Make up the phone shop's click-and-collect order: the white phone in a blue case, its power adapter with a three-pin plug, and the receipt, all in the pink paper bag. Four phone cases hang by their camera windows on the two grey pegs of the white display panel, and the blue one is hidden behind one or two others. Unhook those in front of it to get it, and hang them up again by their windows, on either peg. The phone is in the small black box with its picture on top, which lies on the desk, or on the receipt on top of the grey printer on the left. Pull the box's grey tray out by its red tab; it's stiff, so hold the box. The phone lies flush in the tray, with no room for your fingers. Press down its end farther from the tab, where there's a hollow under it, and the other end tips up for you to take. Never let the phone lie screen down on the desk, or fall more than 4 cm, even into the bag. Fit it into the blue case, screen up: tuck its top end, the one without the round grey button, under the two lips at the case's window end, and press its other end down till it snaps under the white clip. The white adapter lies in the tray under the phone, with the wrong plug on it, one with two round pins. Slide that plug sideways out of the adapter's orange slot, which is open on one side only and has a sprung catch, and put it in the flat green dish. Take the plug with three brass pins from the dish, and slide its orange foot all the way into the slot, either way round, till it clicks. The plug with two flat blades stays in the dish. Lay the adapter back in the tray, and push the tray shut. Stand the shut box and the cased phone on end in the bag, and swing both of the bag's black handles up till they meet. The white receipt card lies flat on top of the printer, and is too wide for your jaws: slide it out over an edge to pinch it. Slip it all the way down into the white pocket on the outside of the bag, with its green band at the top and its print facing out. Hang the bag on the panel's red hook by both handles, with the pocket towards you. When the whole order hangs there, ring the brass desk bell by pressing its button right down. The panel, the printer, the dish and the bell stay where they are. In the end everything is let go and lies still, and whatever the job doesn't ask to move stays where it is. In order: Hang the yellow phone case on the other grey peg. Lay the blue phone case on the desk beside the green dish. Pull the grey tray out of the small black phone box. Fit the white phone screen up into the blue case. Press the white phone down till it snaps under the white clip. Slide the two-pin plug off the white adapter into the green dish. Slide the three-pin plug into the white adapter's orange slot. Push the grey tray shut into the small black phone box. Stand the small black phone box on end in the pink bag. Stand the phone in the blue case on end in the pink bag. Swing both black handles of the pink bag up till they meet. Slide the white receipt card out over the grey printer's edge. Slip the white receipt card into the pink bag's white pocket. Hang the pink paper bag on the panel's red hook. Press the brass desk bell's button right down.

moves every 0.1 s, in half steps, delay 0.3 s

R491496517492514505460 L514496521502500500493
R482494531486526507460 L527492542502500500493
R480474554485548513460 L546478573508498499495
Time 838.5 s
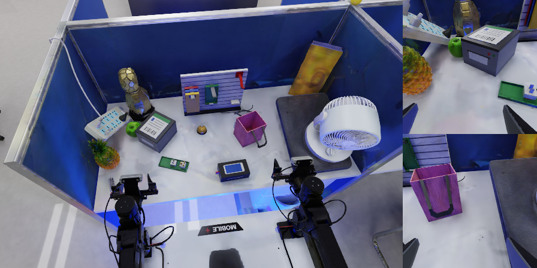C557 R587706356487521597599506512088 L436708337487526596599508511088

R479458568485562517471 L555464596514494497500
R473460574484568521483 L565450614522494496500
R473470570482568521493 L567446619524494494500
R473484564475566520500 L569452619520494495500
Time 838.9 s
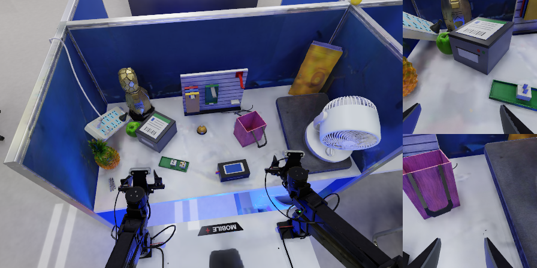C557 R582707363506538592599508490033 L445711348489532594599511508081

R474490558471564518500 L573460617516496495500
R474490554471564516500 L573468613512496495500
R476490550469564514500 L572472611510498495500
R477490548469564512500 L572474611512498495500
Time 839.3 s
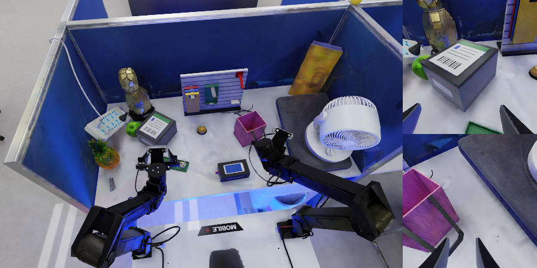C557 R574703378535555576586513451027 L458705371487524596599509511081

R477490546467564513500 L572476611514498495500
R482492533471554510500 L574476611518498495500
R488492521475546508500 L574472611520498495500
R498492502484526503500 L570472607522498494500
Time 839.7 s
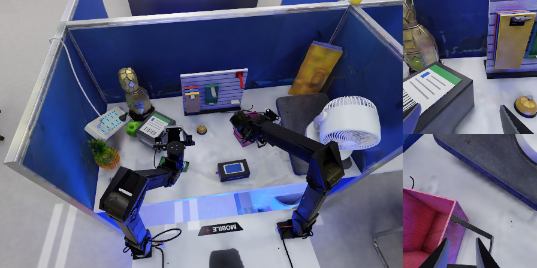C557 R566701391553571547560508420027 L473702393487519597599507512081

R505494490492512499500 L568472603524498494500
R507490487496504496500 L542480583518500497500
R504492496 L521484565510500499500
R504494496 L507486536
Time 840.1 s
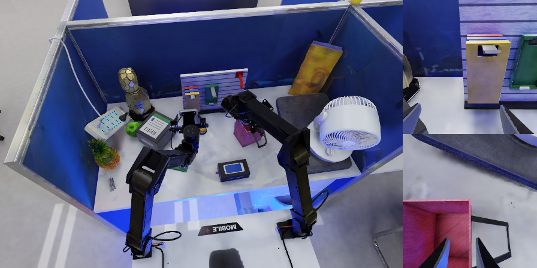C557 R564701394557577528542501409027 L487699415487507599599501513081

R504494496 L501492514
R502494498 L500494504
R502494500 L502492502
R502496500 L504494502
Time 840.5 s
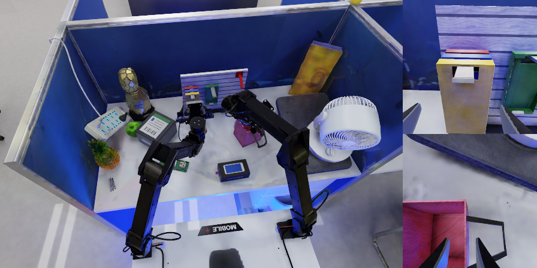C557 R565701394558577527542500409027 L489698423486504599599500514081

L504494502
L504494502
L502496500
hold
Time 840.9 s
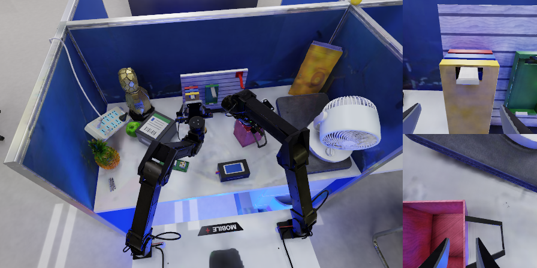C557 R565701394558577527542500409027 L489698423486503599599500514081

hold
R504518502 L499496516
R508536503 L499496534
R508546505500498502500 L497498544
R509542509 L495506544500500500500
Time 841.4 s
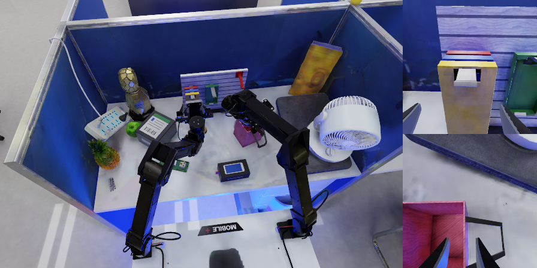C557 R565701394558577527542500409027 L490697423486503599599500514081

R505524508 L496504528
R500508506 L499504510
R498498504 L498502502
R498496502
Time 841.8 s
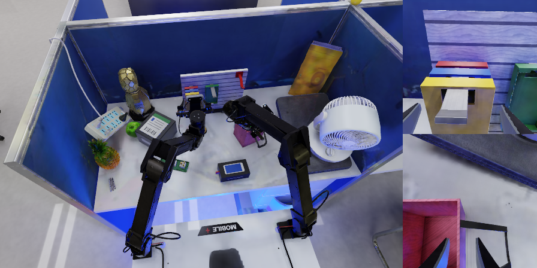C557 R567710394559577526542499409027 L489697431486502599599500514081

R498496502502498502474 L500502500500500500460
R498496502502498502474 L500502500500500500460
R498498500500498500487 L500502500500500500460
L500502500500500500460
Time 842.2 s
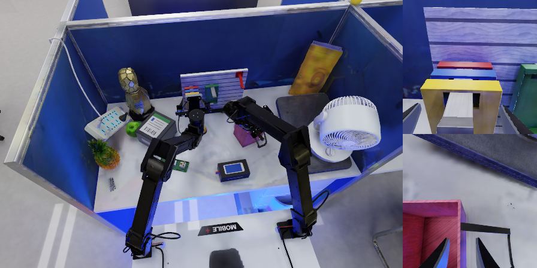C557 R567710394558577527542500409014 L489697431486502599599500514068

L500500500500500500460
L500500500500500500460
hold
hold
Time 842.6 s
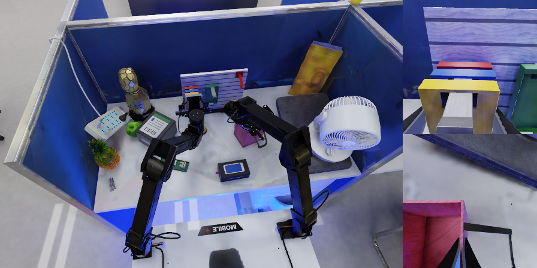C557 R567710394558577527543500410003 L489697431486502599599500514064

R498486502500494500498
R498472506500488500498
R495474516502464500498
R492484527502444500498
R489492537502432500498
R487496543504428500498
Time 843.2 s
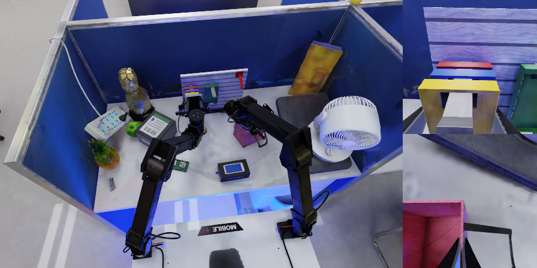C557 R567707394555577532551499414003 L489697431486502599599500514064

R487494543504426502498
R483492543504426502498
R479492544504424502498 L502492494
R479492542506424502498 L505482488
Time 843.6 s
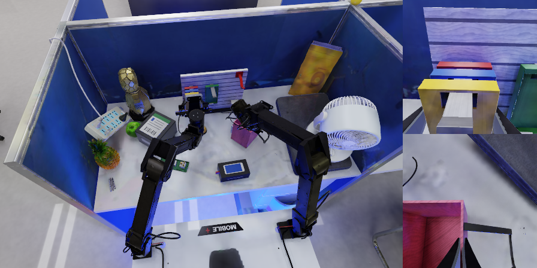C557 R566707399537577551583498444003 L489697431486502599599500514064

R479492540506424502498 L508482467
R477488540506424502498 L508482451
R475488538506424504498 L506480441
R475490536504422504498 L504478442
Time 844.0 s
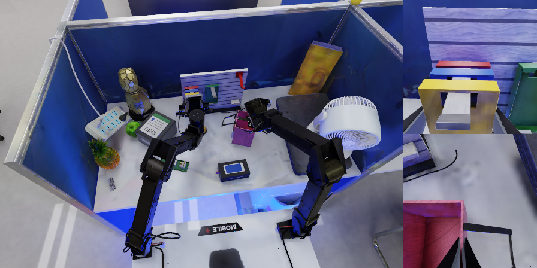C557 R564707405510578562599498486003 L490697429488504599599501512064

R474490534504422504498 L514484445
R474492534504422504498 L525484452
R474494530504422504498 L558484476
R476496526504420504498 L584488498
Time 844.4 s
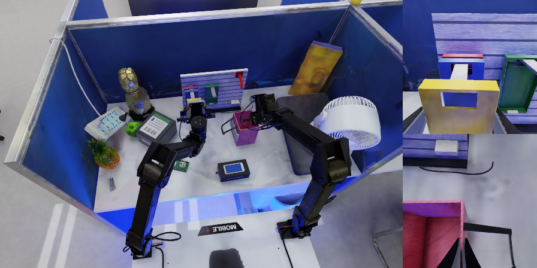C557 R562707411482578560595499530003 L493696419487504599599501513064

R476496522502424504498 L595498509
R477496518502428504498 L591508511
R481510507500450506498 L554504524
R484522499501470508498 L524500532
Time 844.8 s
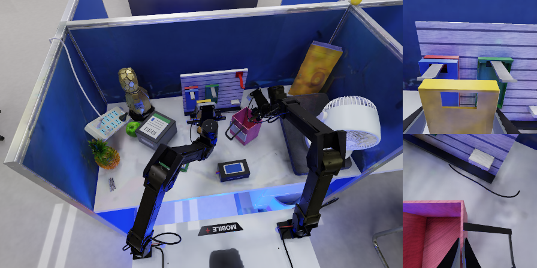C557 R560707417458578546573498568003 L508693417488501599599499512064

R486514497501486508498 L502500524
R488502501501492508498 L491500511
R488502499498496506498 L494498502
R490502499498496506498 L498496500
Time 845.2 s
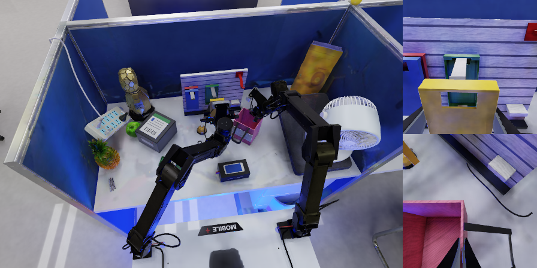C557 R559709418449578537557498582003 L517694421488502599599500512064

R490502499498496506524 L498496500
R490502499498496506524
R492500499498498506518
R496498500
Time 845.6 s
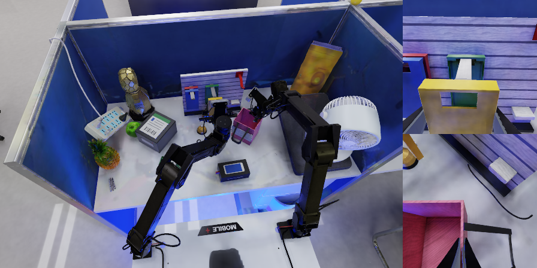C557 R559709419449578536556499583008 L516695422487502599599500513064

hold
hold
hold
R512478493
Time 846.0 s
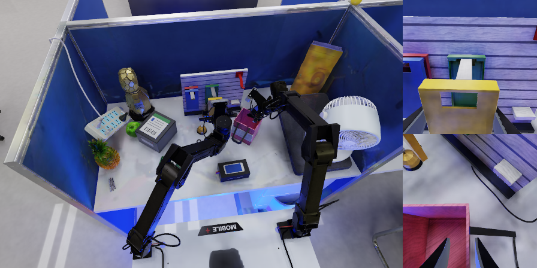C557 R558709418446577535555500583026 L516695422487502599599500513064

R523456486
R531438480
R530432478
R517458483
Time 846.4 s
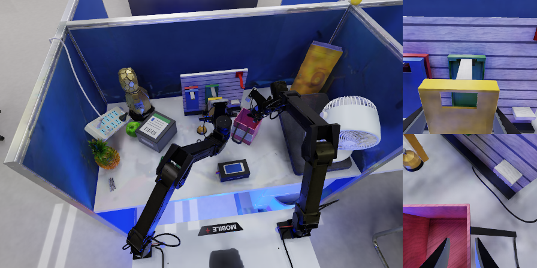C557 R559707417446577534556502583026 L516695422486502599599500514064

R507484489
R500498494
R500498496
R500498496
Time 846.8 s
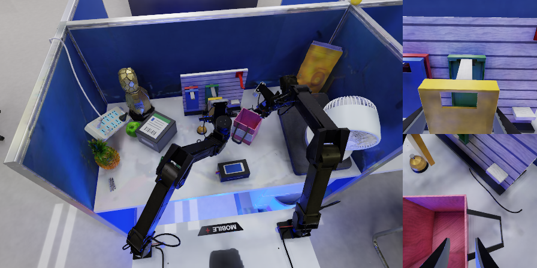C557 R563699415446576536556501583026 L516695422486502599599500514064

R500496496
R500496496
R500496498
hold
hold
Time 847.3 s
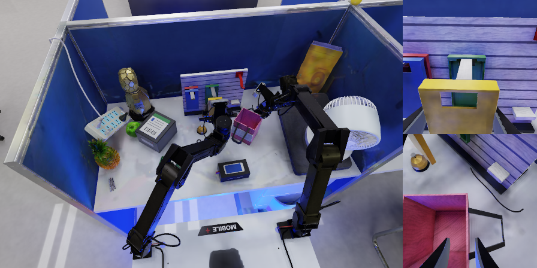C557 R563699415446577535556501583026 L516695422486502599599500514064

hold
L499498508498500498508
L499498516
L498500524
L500510530
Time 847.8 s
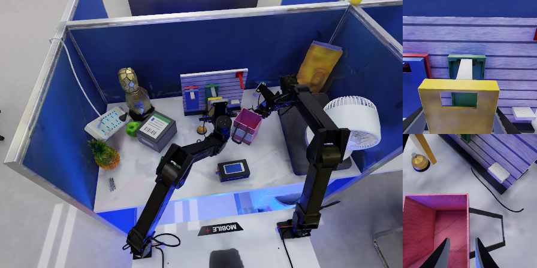C557 R563698415446577535556501583026 L516694422486503599599501514064

L499518536
L501516538
L501514544
L502512548
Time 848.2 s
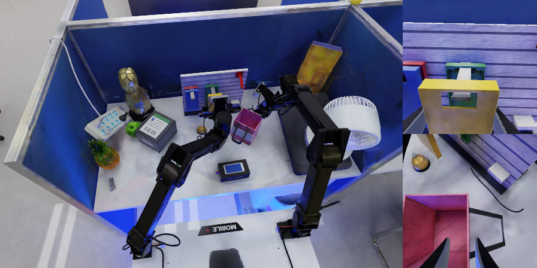C557 R563698415446577535556501583026 L515693427486502599599500514064

L499516542
L500524532
L503522518
L510516505
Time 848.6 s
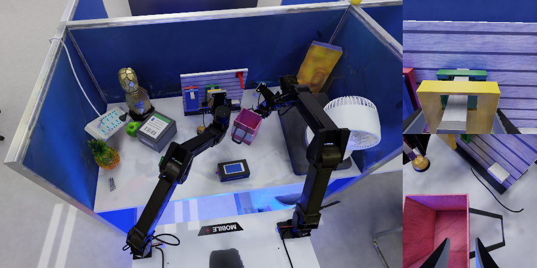C557 R563698415446577535556501583026 L514694436485503599599500515064

L510508501
L508506499
L508508499
L508510499
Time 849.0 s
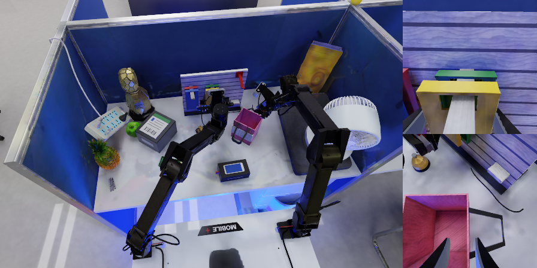C557 R563698415446577535556501583026 L513695438485503599599501515064

L508510499
L504506500
hold
hold
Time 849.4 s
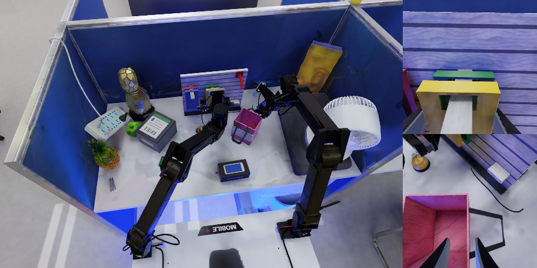C557 R563698415446577535556501583026 L514696438486503599599500514064

hold
L500500500500498500517
L500500500500498500517
L498500500500498500511
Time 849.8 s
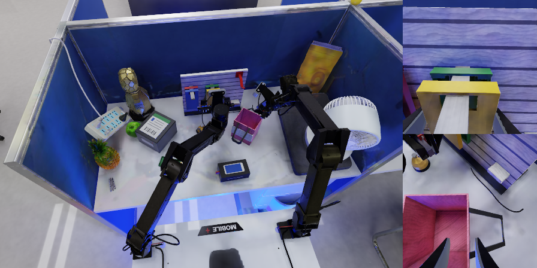C557 R563698415446577535556501583026 L514696438486503599599500514064

hold
hold
hold
hold
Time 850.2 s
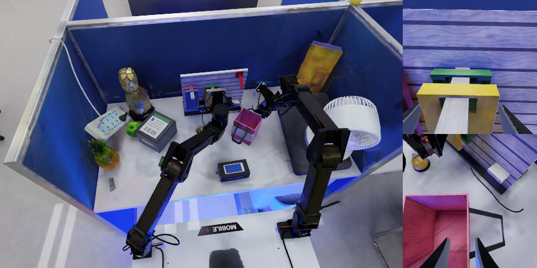C557 R563698415446577535556501583026 L514696438486503599599500514080

L504502476
L508500451
L513490427
L510474417506500496500
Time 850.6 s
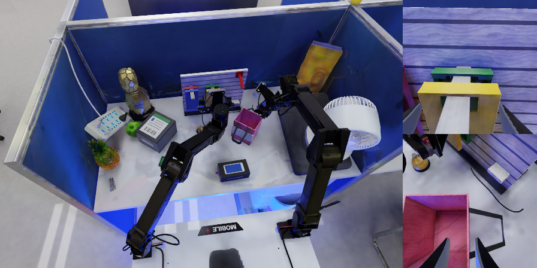C557 R563698415446577535556501583026 L514698437486504599599501514080

L459484441508500495500
L411504469508500497500
L377514491508498499500
L367514498510498499500
